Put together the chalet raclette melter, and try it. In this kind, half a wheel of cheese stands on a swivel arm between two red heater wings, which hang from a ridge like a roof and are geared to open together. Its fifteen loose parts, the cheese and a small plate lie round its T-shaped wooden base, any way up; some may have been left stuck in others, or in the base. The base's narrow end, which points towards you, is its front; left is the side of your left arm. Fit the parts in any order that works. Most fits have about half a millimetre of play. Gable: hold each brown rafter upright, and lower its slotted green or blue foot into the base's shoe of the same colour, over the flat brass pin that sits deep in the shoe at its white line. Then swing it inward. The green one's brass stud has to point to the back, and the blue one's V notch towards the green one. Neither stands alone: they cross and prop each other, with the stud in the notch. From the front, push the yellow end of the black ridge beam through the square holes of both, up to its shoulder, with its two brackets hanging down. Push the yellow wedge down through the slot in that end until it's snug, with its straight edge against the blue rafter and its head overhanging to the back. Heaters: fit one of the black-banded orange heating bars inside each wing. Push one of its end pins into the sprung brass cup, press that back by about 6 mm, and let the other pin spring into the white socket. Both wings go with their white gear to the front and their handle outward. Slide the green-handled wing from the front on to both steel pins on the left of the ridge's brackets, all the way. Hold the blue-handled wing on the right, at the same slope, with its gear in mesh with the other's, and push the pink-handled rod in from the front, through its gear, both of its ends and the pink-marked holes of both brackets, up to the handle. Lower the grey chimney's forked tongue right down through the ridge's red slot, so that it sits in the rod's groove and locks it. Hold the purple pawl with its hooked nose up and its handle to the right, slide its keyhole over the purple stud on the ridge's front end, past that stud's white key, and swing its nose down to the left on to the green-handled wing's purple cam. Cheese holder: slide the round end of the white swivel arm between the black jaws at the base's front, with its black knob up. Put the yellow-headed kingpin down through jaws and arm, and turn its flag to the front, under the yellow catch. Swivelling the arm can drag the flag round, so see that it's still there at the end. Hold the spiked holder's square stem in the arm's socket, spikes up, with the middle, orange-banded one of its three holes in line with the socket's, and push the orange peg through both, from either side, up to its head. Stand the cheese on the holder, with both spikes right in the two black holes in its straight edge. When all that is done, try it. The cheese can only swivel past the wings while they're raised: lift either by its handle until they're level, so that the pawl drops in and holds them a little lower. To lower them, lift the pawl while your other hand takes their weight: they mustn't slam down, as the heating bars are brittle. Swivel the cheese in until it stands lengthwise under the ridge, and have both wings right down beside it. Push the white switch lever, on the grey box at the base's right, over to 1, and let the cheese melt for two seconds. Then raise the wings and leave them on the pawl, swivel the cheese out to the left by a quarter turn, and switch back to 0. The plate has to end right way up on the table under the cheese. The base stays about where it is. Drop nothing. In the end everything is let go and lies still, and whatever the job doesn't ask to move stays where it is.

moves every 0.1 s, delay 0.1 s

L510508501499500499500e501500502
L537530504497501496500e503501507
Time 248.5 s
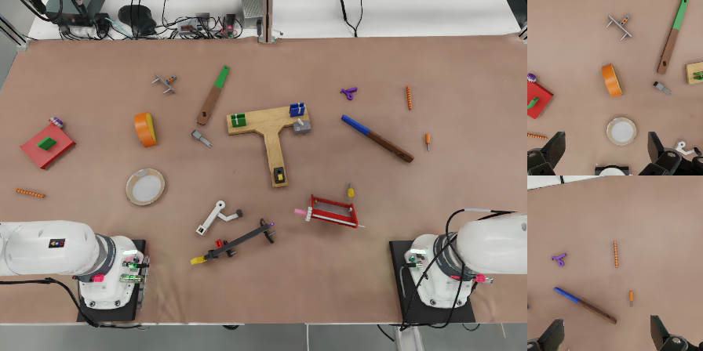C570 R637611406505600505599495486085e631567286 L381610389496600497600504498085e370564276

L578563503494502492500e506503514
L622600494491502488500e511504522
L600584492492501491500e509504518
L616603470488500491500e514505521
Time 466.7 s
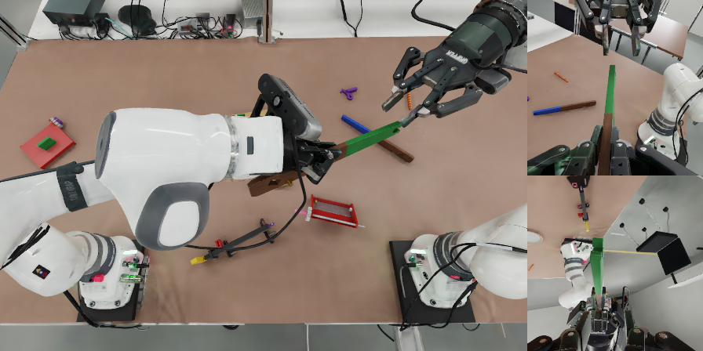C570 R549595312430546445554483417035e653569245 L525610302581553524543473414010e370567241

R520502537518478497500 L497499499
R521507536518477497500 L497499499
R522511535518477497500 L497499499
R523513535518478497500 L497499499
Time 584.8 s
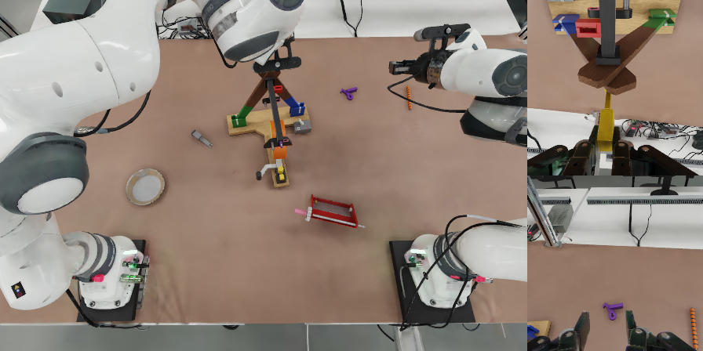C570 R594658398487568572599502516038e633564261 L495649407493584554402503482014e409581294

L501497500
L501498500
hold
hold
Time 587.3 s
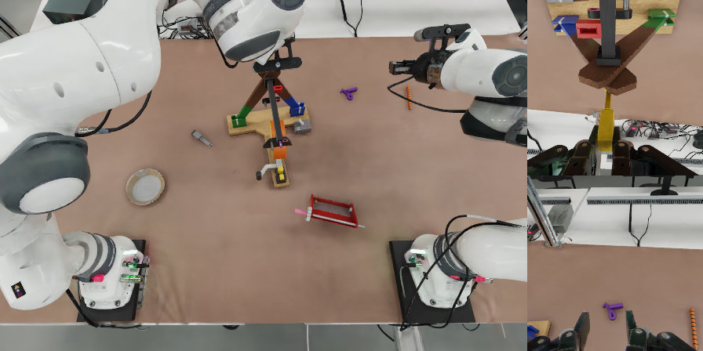C570 R594658398487568572599502516038e633564261 L496649407493584554401502483014e409581294

hold
hold
hold
L500502500
L500503500
L501504500
L501505499
L501506500
L502507500
L502507500
L502507500
L501507499
L500507499
L499507499
L497507499
L498508499
L498508499
L499508499
L500509499
L500509499
L500509499
L500509499
L500509499
L500509499
L500509499
L500509499
L500509499
L500509499
L500509499
L500506499
L500503500
L500501500
L500498500
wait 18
L498499500
L497499499
L497499499
L497500499
L497500499
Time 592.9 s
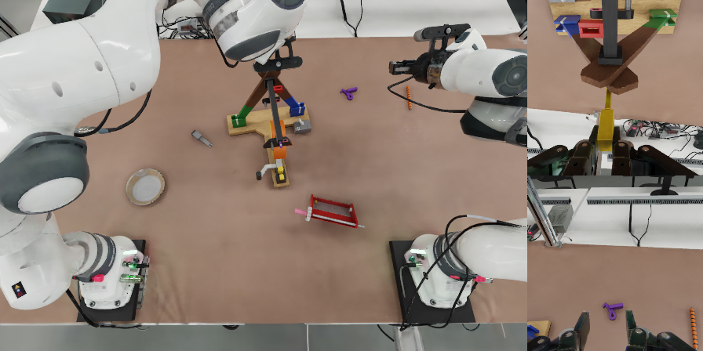C570 R594658398487568572599502516038e633564261 L496648406493584554401503483014e409581294

L497501499
L497501499
L496502499
L496502499
L496502499
L496502499
L496502499
L496502499
L497502500
L497502500
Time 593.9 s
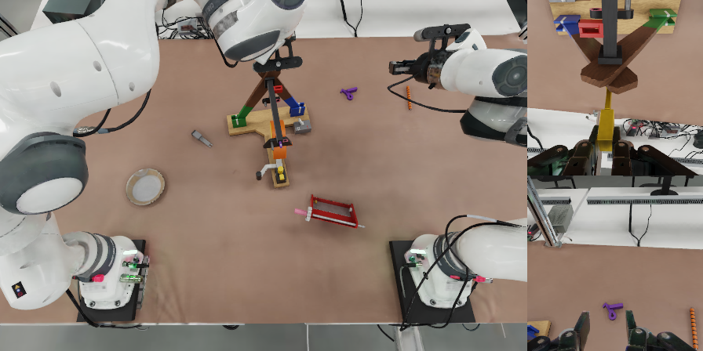C570 R594658398487568572599502516038e633564261 L496648406493584554401503483014e409581294

L498501500
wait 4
L499502500
hold
hold
hold
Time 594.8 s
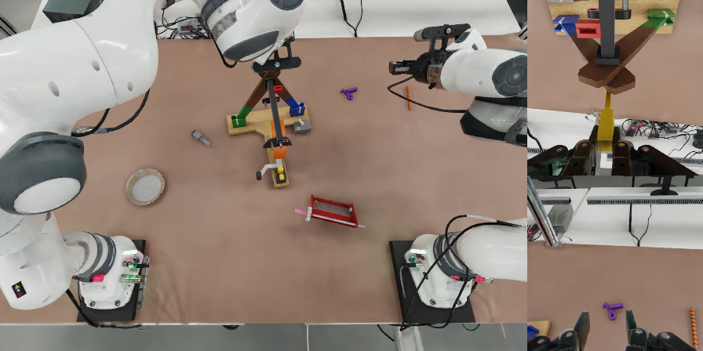C570 R594658398487568572599502516038e633564261 L495648406493584554401503483014e408581293

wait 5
L501501500499500501490
L501503500
L501504500
L501506500
L501509500
L501511500
L501512500
L501515500
L501518500
L501519500
L500500500500500500490
hold
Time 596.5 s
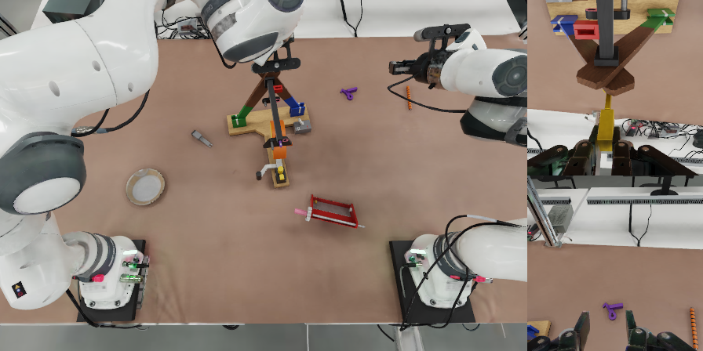C570 R594658398487568572599502516038e633564261 L495648406493584555401503483014e408581293

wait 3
L500502501
L501503501
L501504501
L501505501
L501506501499499500490
L501507501
L500507501
L500507501
L502507501
L503507501
L504507501
L505507502
L505508502
L505508502
L504508501
L503509501
L503509501
L503509501
L503509501
L503509501
L503509501
L503509501
L503509501
L503509501
L503509501
L503509501
L502506501
L501503501
L501500501
L500498501
L500498501
L500498501
L500498501
L500498501
L500498500
L500498500
L500498501
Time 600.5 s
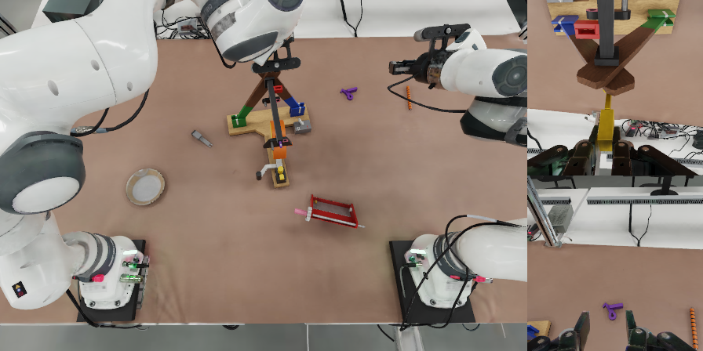C570 R594658398487568572599502516038e633564261 L495648406493584554401503483014e408580294

L500498501
L500498501
L500498501
L500498501
L501498501
L502498501
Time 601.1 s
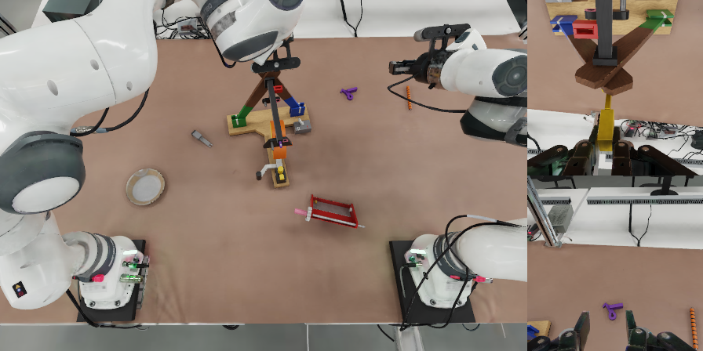C570 R594658398487568572599502516038e633564261 L495648406492584554402502482014e408580294

L502499501
L502500501
L502501501
L502502500
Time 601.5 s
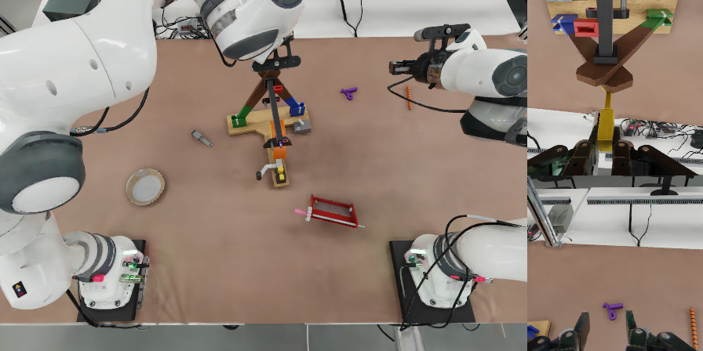C570 R594658398487568572599502516038e633564261 L495647406492584554402502482014e408581294

L502502500
L502502500
L502502501
L502502501
L502502501
L502502501
L502502501
L501502501
L504502501
L506502501
L505501501
L504501501
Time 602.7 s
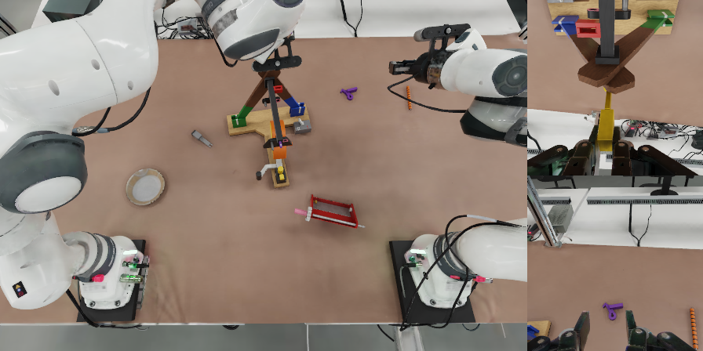C570 R594658398487568572599502516038e633564261 L495648406493584554402502483014e408581294

L502501501
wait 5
L500501500
L500503500
L500505500
L500506500
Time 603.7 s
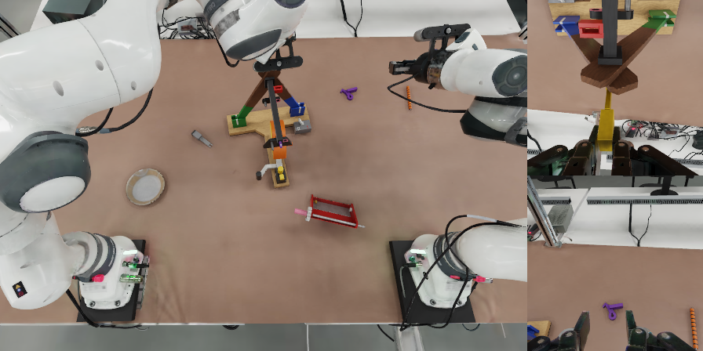C570 R594658398487568572599502516038e633564261 L496648407492584554402502483014e409582294

L500508500
L500509500
L500508500
L500510500
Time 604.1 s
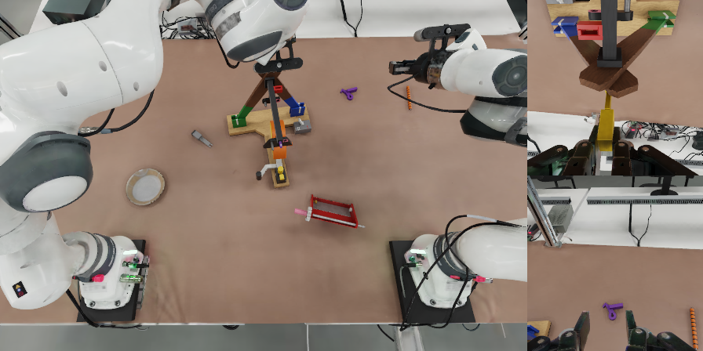C570 R594658398487568572599502516038e633564261 L496650407492584553402502483014e410582295

L500512500
L500512500
L500512500
L500513500
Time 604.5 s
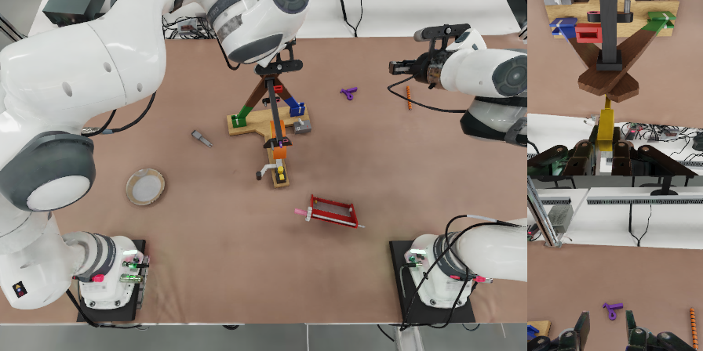C570 R594658398487568572599502516038e633564261 L496652407491584553401501483014e410583295

L500513500
L500515500
L500518500
L500519500
L500520499
L500521499
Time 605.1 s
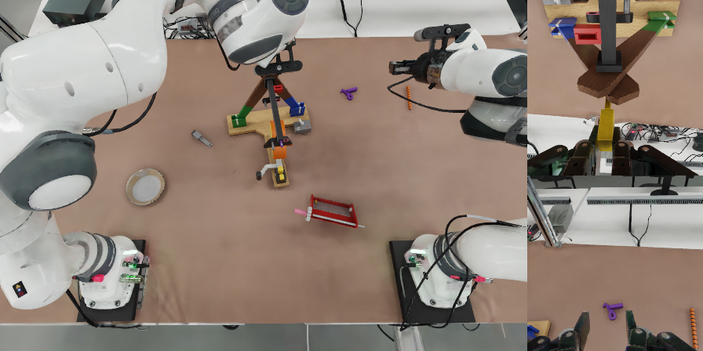C570 R594658398487568572599502516038e633564261 L496652407492584553401501483014e410583295

L500500500500500500490
L500500500
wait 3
L500503500
L500505500
L500508500
L500511499501500500490
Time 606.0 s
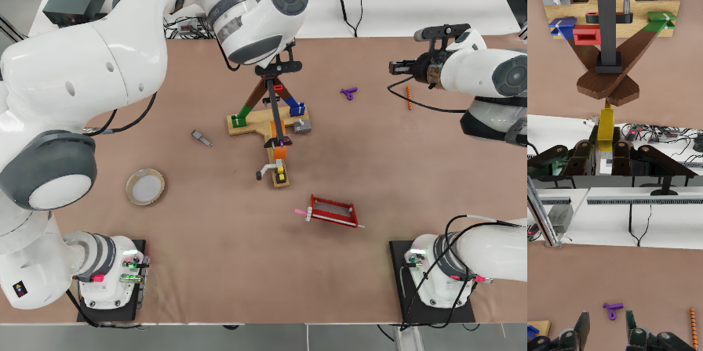C570 R594658398487568572599502516038e633564261 L496653407492585553401501483014e410583295

L501513499
L501516499502500500490
L501517499
L501518499
L500500500500500500490
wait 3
L500501499501500500490
L501502499503501501490
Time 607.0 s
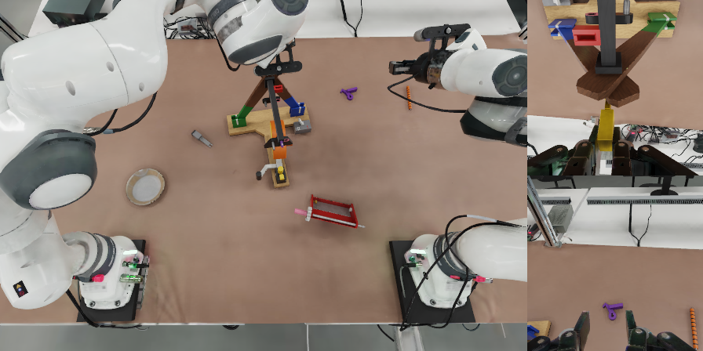C570 R594658398487568572599502516038e633564261 L496653407492585552401501483014e410583296

L501502498
L501503497
L500504496
L498504496
L498505497
L497505497
L497505499
L497506500
L498506500
L500506500
L500506499
L501506498
L500506498
L499506498
L499506498
L499506498
L499506498
L499506498
L499506498
L498506498
L498506497
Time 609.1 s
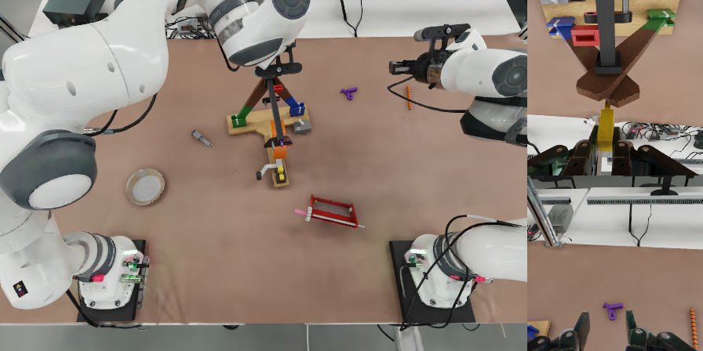C570 R594658398487568572599502516038e633564261 L496653407491584554401500484014e410583295

L498506497
L498506497
L498506497
L499509497
L499512497
L500513497
L500515497
L500517497
L500517496
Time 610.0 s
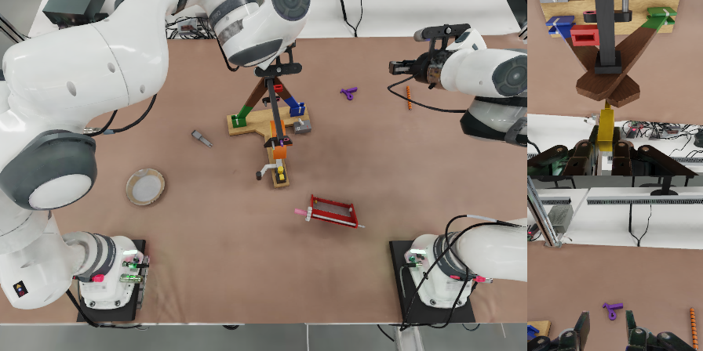C570 R594658398487568572599502516038e633564261 L496653408491583555401500485014e410583295

L500517496
L500517496
L500516496
L500516496
L500516496
L500515496
L500515496
L500514496
L500512497
L500511497
L500509498
L500508498
L500506498
L499505499501498499490
L499503499
L500503499
L500502498
L500503497
L501503496
L500504495
L499504495
L497505494
L496505494
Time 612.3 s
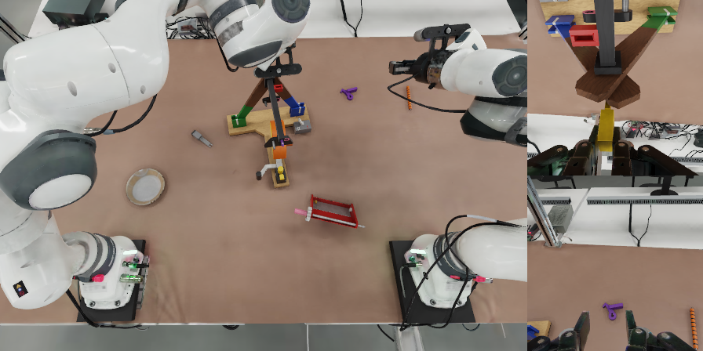C570 R594658398487568572599502516038e633564261 L496654408491583555401500484014e410583295

L496506495
L495506497
L495506498
L495507499
L497507499
L498507500
L499507500
L500507499
L500507498
L501507496
L499507497
L498506497
L498506497
L498506497
L498506497
L498506497
L498506497
L498506497
L498506497
L498506497
L498506497
L498506497
L499509497
L500512498
L500513498
L500515498
L500514498
L500514497
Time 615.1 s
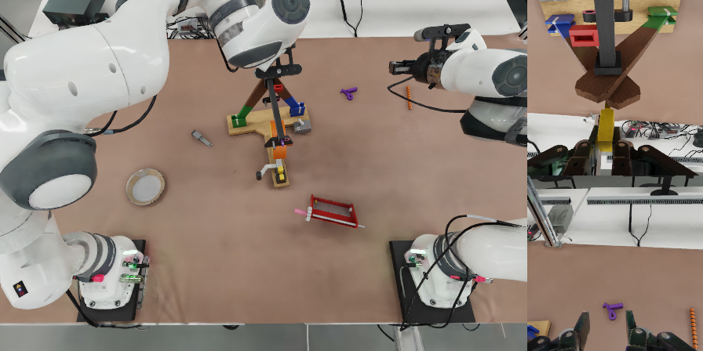C570 R594658398487568572599502516038e633564261 L496654408491583555401500484014e410583295

L500514497
L500513497
L500513497
L500513497
L500513497
L500513498
L500511498
L500509498
L500507499501500499490
L500505499
L500504500
L500502500
L501501499
hold
L501501498
L502502496
L501502496
L501503495
L499503494
L498504494
L497504494
L496505494
L495505496
L495505497
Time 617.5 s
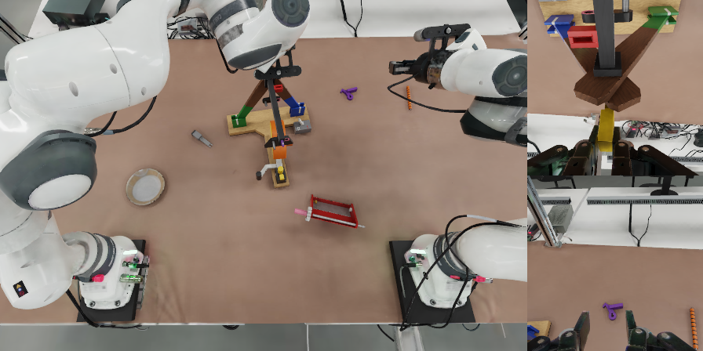C570 R594658398487568572599502516038e633564261 L496655408491583556401500484014e410583295

L495506499
L494506500
L496506500
L497505500
L499505501
L500505501
L501505500
L501505499
L501505497
L501505496
L500505497
L498505497
L498505497
L498505497
L498505497
L498505497
L498505497
L499505497
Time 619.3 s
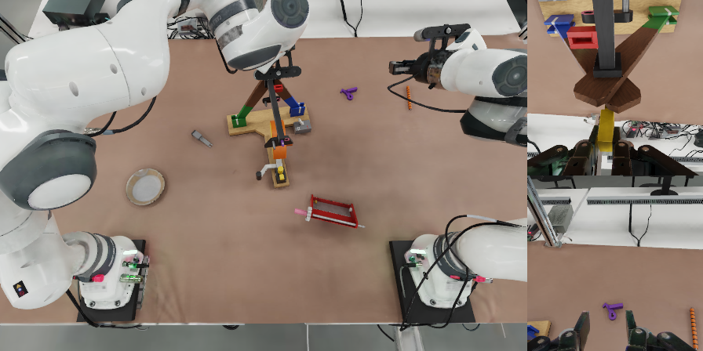C570 R594658398487568572599502516038e633564261 L496655408491583556401500484014e410583295

L499504497
L499503497
L499503497
L499503497
L499502499
L500500500500500500490
L500500500500500500522
L500500500500500500522
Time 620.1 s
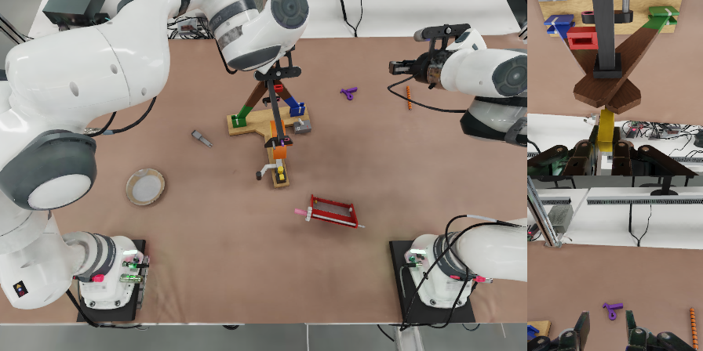C570 R594658398487568572599502516038e633564261 L496656408491583556401500484014e410583295

L500500500500500500522
L500499501500500500513
L500496502
L500496502
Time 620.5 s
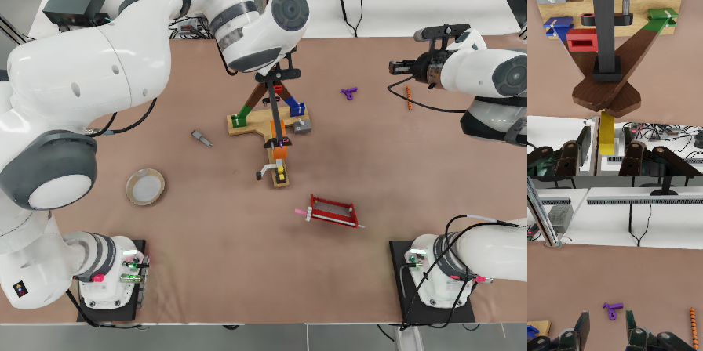C570 R594658398487568572599502516038e633564261 L496657407491583555401500484036e410583295

L500496502
L500496502
L500496502
L500496502
L500496502
L501488498
L501480493
L501471489
L500464484
L497471486
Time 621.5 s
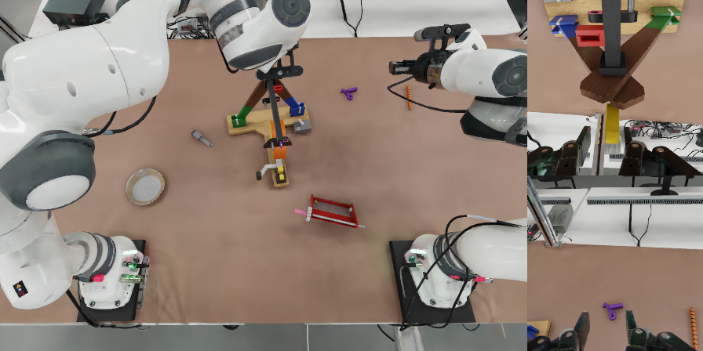C570 R594658398487568572599502516038e633564261 L498653407492582556401501485036e410582295

L496480488
L495487492492500501464
L495491495485500500464
L497490497478501498465
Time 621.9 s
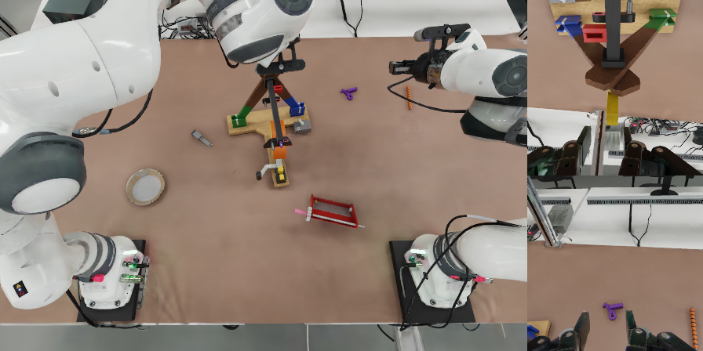C570 R594658398487568572599502516038e633564261 L497647404492584554401501483027e409581294

L499489502475501497482
L503492505474502496500
L508495506474502496500
L512503505480502497500
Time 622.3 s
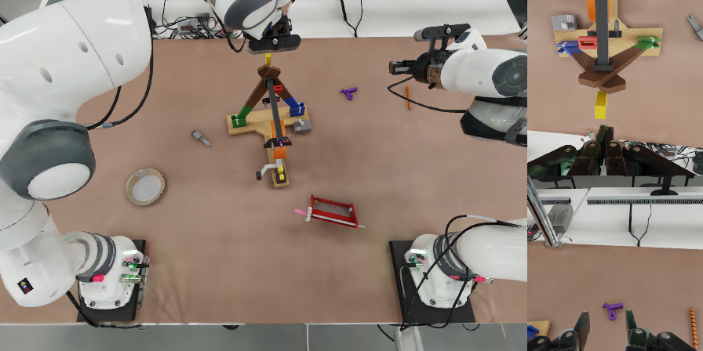C570 R594658398487568572599502516038e633564261 L493642404494594534402500482000e409585300

L514509504487502497500
L515513501492503498500
L512514497494503498500
L508510495494503498500
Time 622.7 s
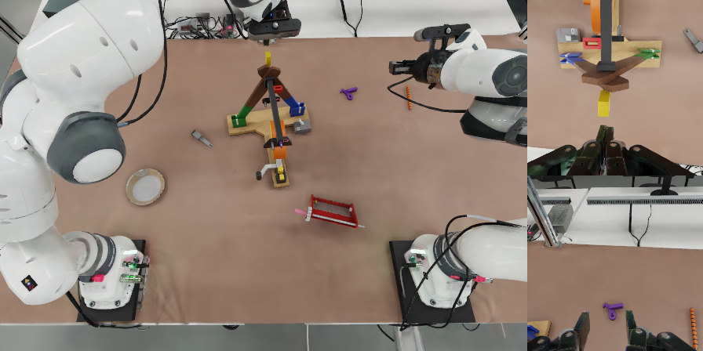C570 R594658398487568572599502516038e633564261 L495645407495597523402499482000e413593307

L505508495494502498500
L504504495495502498500
L504502495495502498500
L505501494495503499500
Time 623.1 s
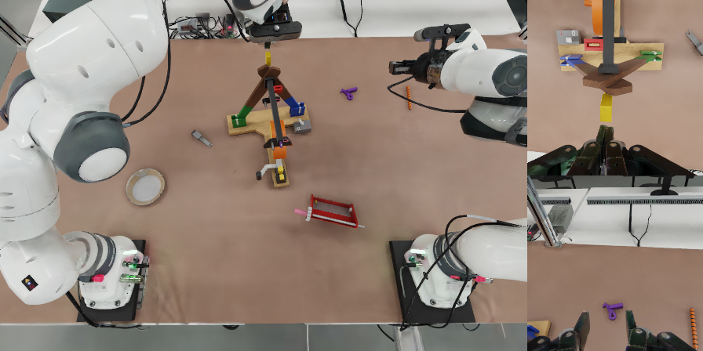C570 R594658398487568572599502516038e633564261 L495647407495598521402499482000e414595308

L505501494496503499500
L505501494496503499500
L505502494496502499500
L505501495496502499500
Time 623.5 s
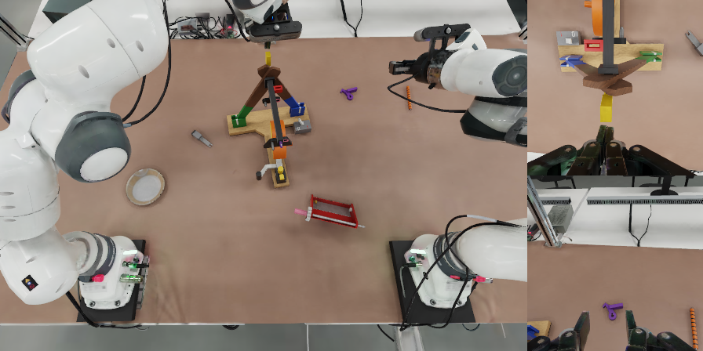C570 R594658398487568572599502516038e633564261 L495647407495598521402499482000e414595309

L504501495496502499500
L505501495496502498500
L504502494496502498500
L504502494496502498500
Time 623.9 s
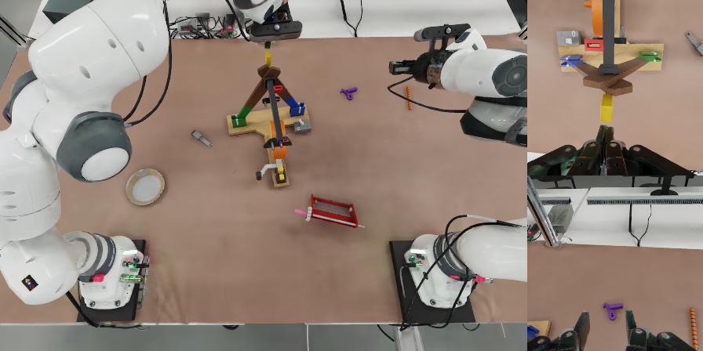C570 R594658398487568572599502516038e633564261 L495647407495598521402499482000e414595309

L504501494496503498500
L504501494496503498500
L505501494496503498500
L505501494496502498500
L505501494496502499500
L504501494496502499500
L504501494496502499500
L504502494496502498500
L504502494496502498500
L504502494496502498500
L505502494496502499500
L505502494496502499500
